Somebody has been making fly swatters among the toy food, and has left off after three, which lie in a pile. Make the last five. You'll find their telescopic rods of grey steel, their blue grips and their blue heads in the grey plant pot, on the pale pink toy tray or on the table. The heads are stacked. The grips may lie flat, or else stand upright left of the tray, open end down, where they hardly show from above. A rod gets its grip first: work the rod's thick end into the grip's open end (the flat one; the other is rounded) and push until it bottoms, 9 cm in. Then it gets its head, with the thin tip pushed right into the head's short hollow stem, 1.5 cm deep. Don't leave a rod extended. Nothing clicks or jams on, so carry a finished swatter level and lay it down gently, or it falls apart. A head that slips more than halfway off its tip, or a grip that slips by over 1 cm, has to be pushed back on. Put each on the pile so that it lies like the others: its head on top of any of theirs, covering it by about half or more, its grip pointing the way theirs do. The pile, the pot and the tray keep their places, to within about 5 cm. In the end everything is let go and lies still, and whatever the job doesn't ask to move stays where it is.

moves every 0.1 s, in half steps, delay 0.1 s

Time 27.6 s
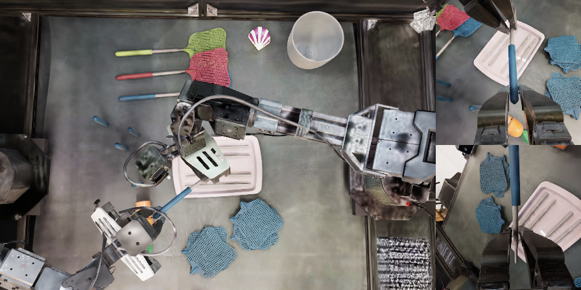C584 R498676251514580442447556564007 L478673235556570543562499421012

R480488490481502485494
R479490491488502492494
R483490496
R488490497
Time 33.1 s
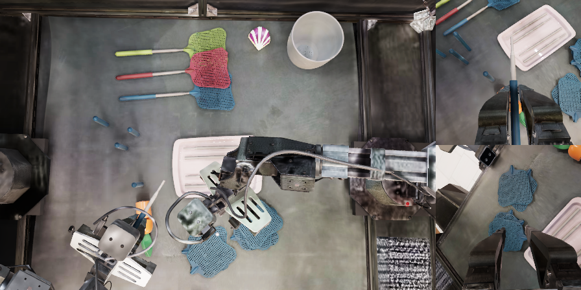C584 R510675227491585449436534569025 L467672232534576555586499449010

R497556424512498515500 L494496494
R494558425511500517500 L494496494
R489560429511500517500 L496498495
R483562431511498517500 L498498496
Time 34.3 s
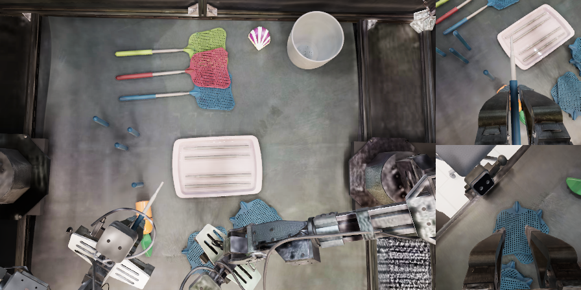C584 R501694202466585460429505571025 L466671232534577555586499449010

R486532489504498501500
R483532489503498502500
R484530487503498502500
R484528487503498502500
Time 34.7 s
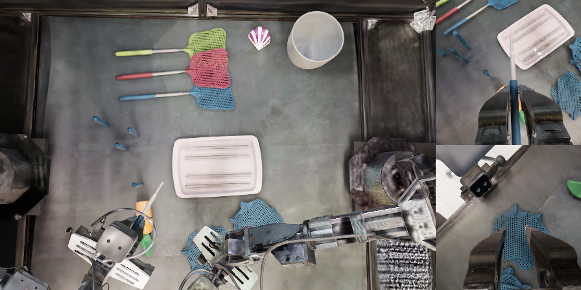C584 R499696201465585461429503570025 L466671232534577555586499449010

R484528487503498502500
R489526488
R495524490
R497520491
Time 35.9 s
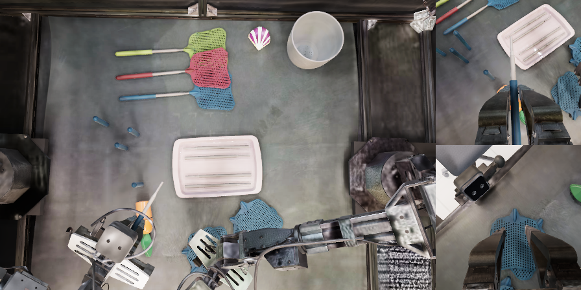C584 R497700199464585462428501569025 L466672232534577555586499449010

hold
R494508494
R486510489
R476524478500502500500
R469532470
R472538473
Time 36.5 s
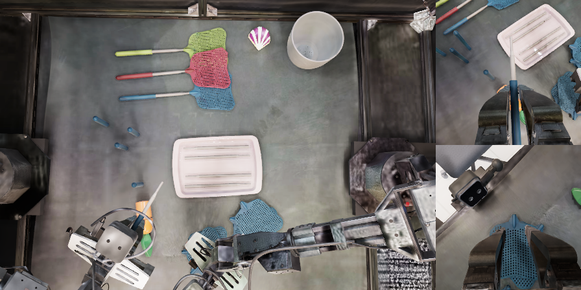C584 R493704196464585463429501570025 L466672232534577555586499449010

R478538479502502501500
R486530489
R493526496
R497518498
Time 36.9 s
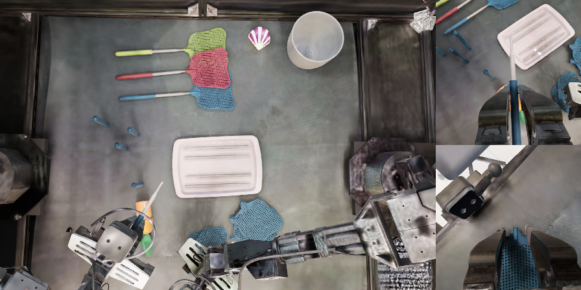C584 R490710193463586464430500571025 L466672232534577555586499449010

R497512501
hold
hold
hold
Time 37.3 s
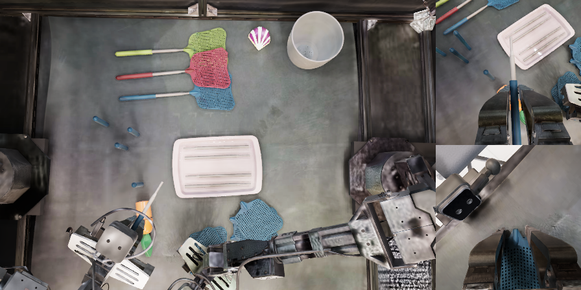C584 R490712193463586464430500571025 L466672232534577555586499449010

hold
hold
hold
R500500500500500500475
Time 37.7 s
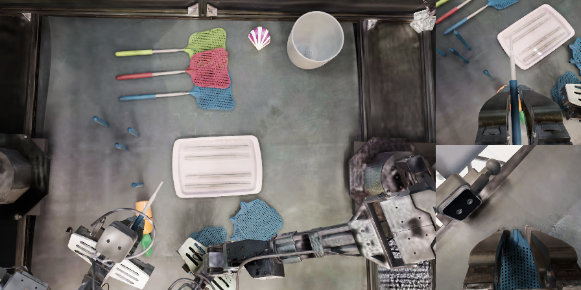C584 R490712193463585463430500571025 L466672232534577555586499449010

R502500501500500500475
R502500501500500500488
R502500501500500500493
R502500501500500500493
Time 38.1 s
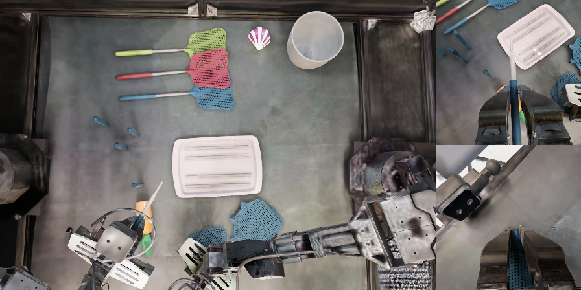C584 R490712193463585463430500571008 L466672232534577555586499449010

R502500501500500500494
R502492501
R502488501
R501464503
R501442503497498501494
R495420518493492507494
R490412537490490512494
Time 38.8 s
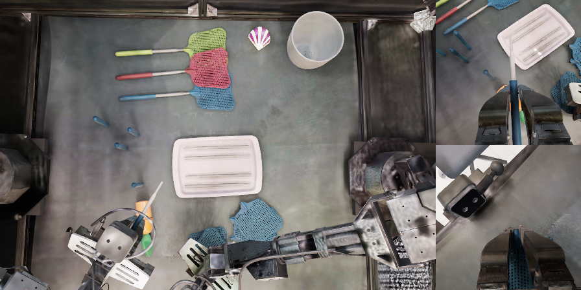C584 R492706193465585461427501568008 L466672232534577555586499449010

R488428545488494511494
R491444561487496508494
R496452569485492509494
R494450572483490511494
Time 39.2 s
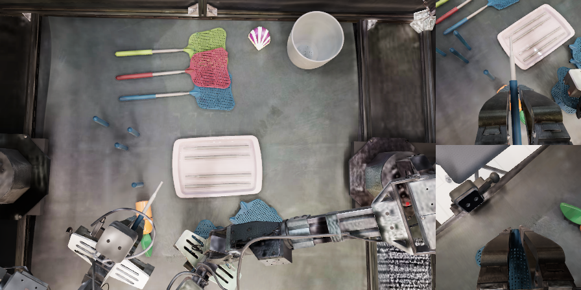C584 R490696201462580453422499562008 L466672232534577555586499449010

R494454579482490510494
R495458580482490510494
R497462579481490507494
R495462580481488507494
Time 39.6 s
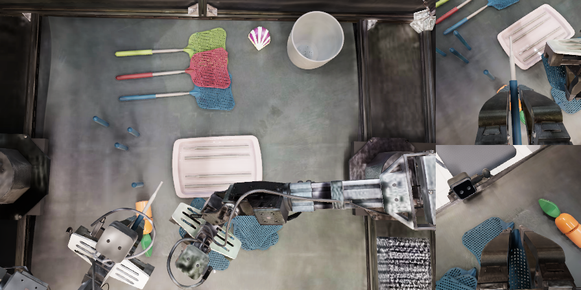C584 R489690215462573443417500555008 L466672232534577555586499449010

R494462579480486509494
R488460581479488510494
R487468582480488509494 L503502488503496499491
R489472583480488506494 L505506474504492501491
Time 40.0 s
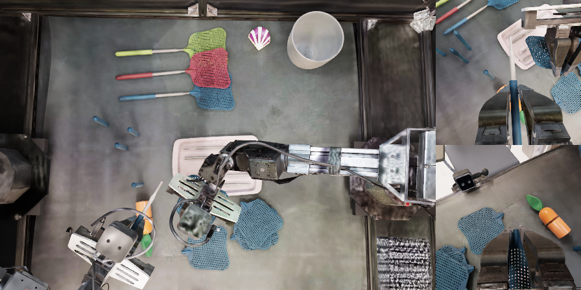C584 R488684228464564432412500547008 L466672232533576555586499449010

R488474581480486506494 L508506465506492499491
R493482555485492505494 L507504471
R489484543488492504494 L511506464505492496491
R487484532488490504494 L516510458506488494491
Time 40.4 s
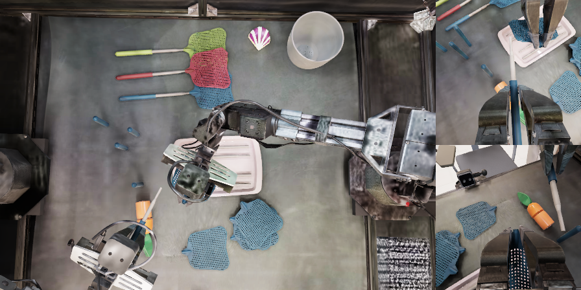C584 R487681239466557425409501541008 L467673227531575559589500454010

R488482533488490504494 L517510452508488495491
R489484536489494502494 L517508456508490495491
R489486531491496503494 L516506465507492497491
R489490517492496502494 L516506475505492496491
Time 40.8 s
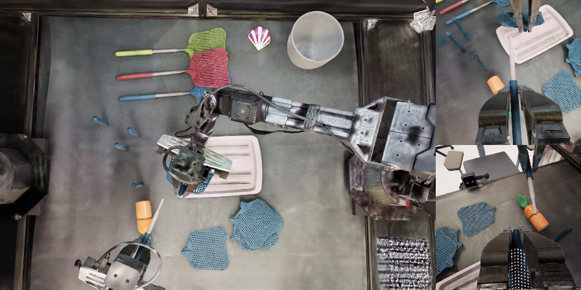C584 R485679243470553421407501536008 L469675220528571564592500460010

R488490507493498503494 L515504481504492498491
R488492500 L515504484504494498491
R488490497494498501494 L513502484504494498491
R492492497 L509502489502496497491
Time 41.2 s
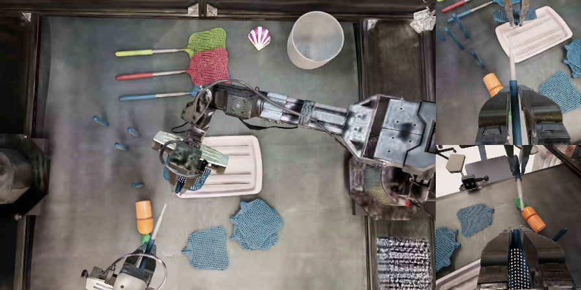C584 R483678244470551419406501535008 L472676218526569567593500464010

R493492493 L507498493
R493494488 L504498493
R493494488 L504496493
R495496490 L503498495
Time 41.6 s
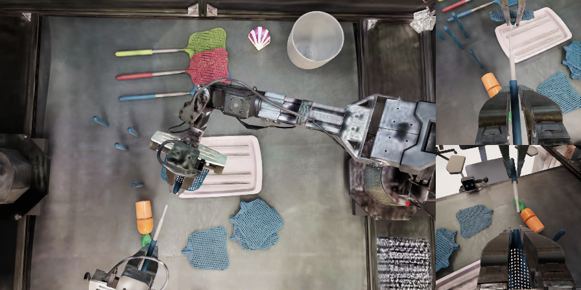C584 R483677243470550419406501535008 L472676218526569568594500465010

R497498493 L503498495
R496496495 L501498496
R496496495 L501498496
R499496497
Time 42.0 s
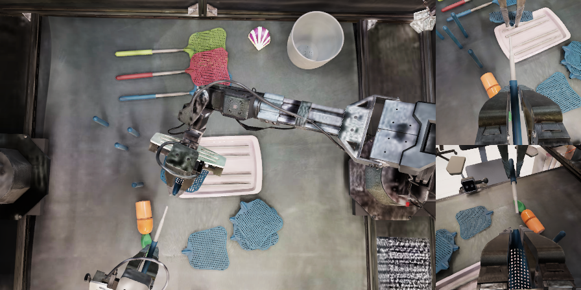C584 R482677243470550419406501535008 L472676217526569568594499465010

hold
hold
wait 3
R496500499
R492504497
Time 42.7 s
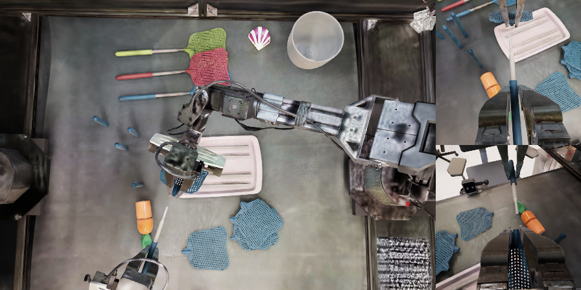C584 R482677242470549418406501535008 L472676217526569568594499465010

R490506493
R490504489
R494502491
R495502492
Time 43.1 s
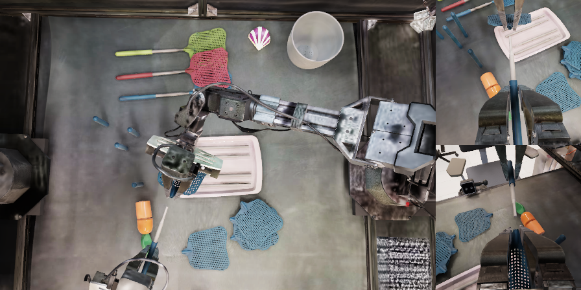C584 R481678241471549418406502535008 L472676217526569568594499465010

R496502495
R495500497
R497502498
hold
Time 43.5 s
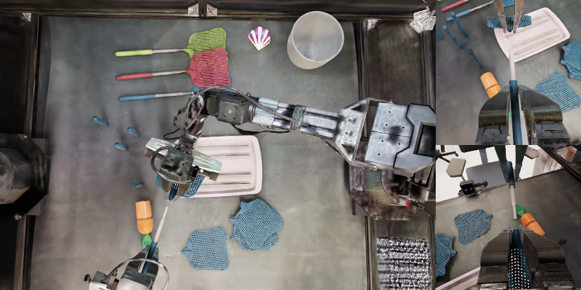C584 R480678240471549418406502535008 L472676217526569568594499465010

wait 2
R498502496
R496500495
R494502487
R493504481
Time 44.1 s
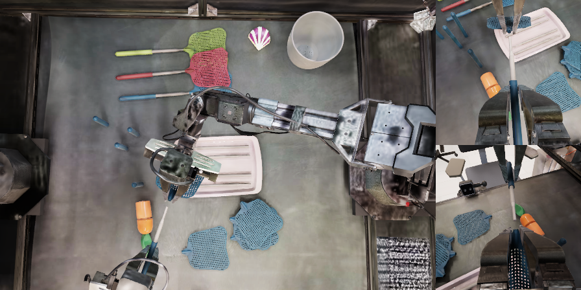C584 R480678239470549418406502535008 L472676217526569568594499465010

R495502485
R497502491
R498502496
hold
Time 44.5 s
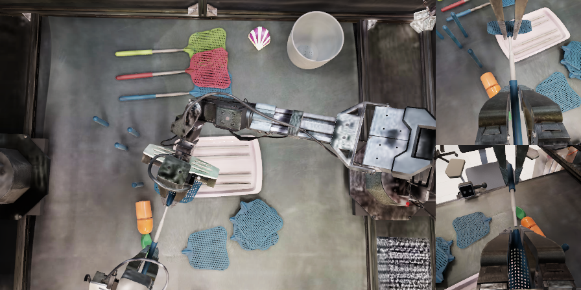C584 R479678237471549418406502535008 L472676217526569568594499465010

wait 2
R498500499
R498498499
R498496499
R499496497
R501494498
R501494498
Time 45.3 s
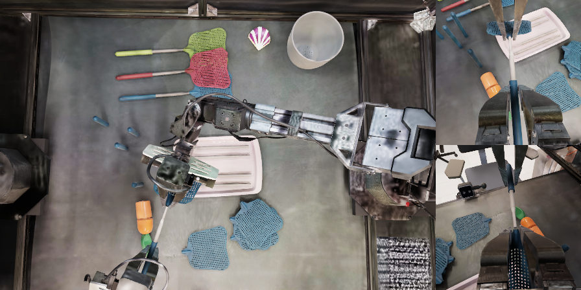C584 R479678237470549418406502535008 L472676217526569568594499465010

R500492500
R501490498
R501488498
R501488498
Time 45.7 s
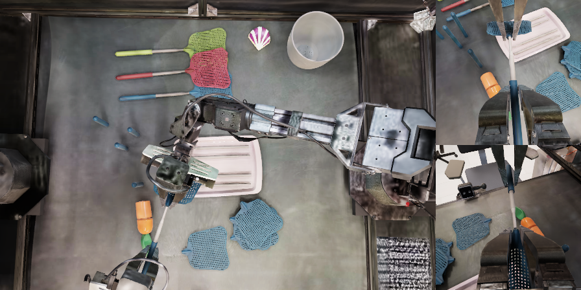C584 R479678236470549418406502535008 L472676217526569568594499465010

R499486497
R499486497
R498486496
R501488496
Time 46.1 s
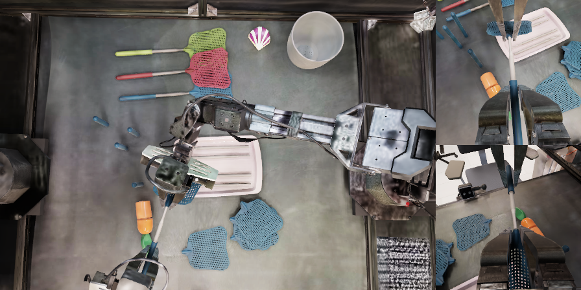C584 R478678236470549418407503535008 L472676217526569568594499465010

R502488494
R502488494
R501488496
R501488496
R501488496
R502490497
R501490496
R501492498
R501492498
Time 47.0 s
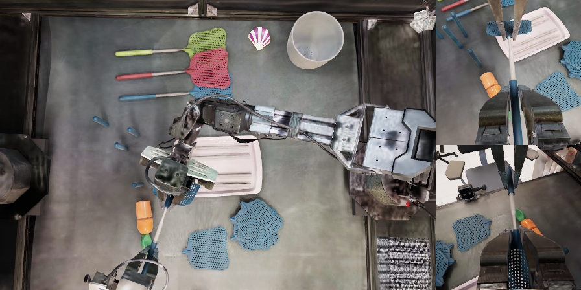C584 R478677236471549418406502535008 L472676216527569568593499464010

hold
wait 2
R499498502504500501494
R500500500508498498494
R498500499515498495494
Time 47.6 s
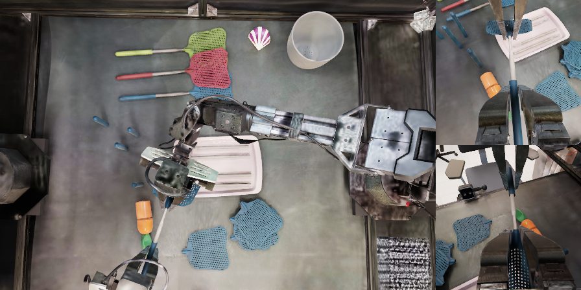C584 R479676235471551419406502534008 L472676217527569568593499464010

R498502499520496494494
R498500499524496496494
R499502497525496495494
R498500496528496494494
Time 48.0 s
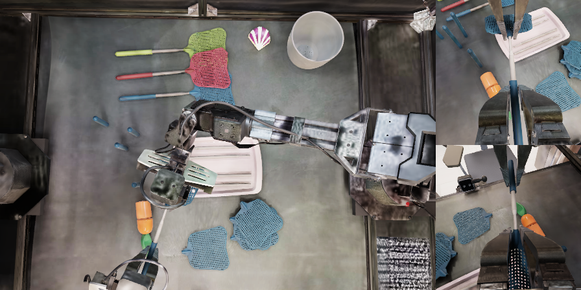C584 R479676235475562426406501533008 L472676217527569568593499464010

R497502498526498493494
R498502496526498493494
R496500495526498493494
R496502495526498493494
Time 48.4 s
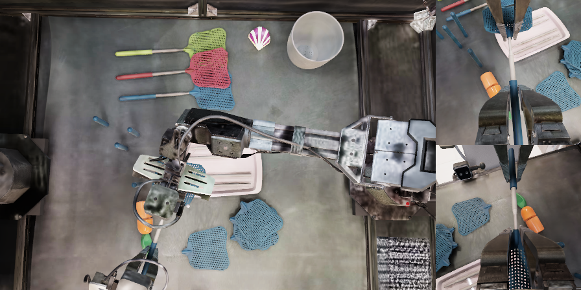C584 R478676235479574436405501532008 L472676216527569568593499464010

R498504496526498493494
R496504495524498492494
R496504495523498494494
R494510494522500493494
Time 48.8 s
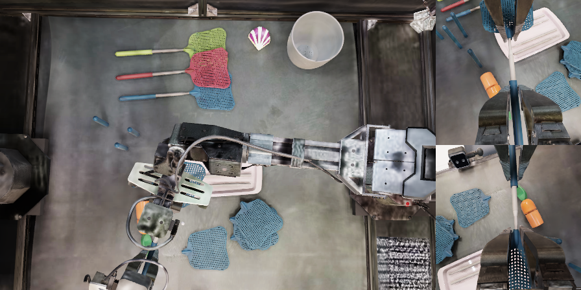C584 R478675235482584448405500532008 L472676217527569568593499464010

R495516492522500493494
R495518490517498492494
R495520490513498492494
R495522490506498494494
